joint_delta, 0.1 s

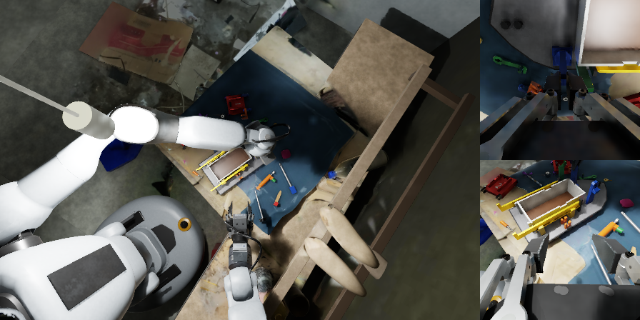R joints 40 41 -120 113 80 11 9, 442 -73 134, 45 63 -63, 81 -58 1, 59. L joints -23 -85 87 -47 -17 38 68, 616 126 79, 3 26 -96, -100 2 -2, 9. Camera 463 -40 1087, 8 11 -99, 81 -59 0

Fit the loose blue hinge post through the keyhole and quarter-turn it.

R500500500500500500500501 L498504500496500502500491
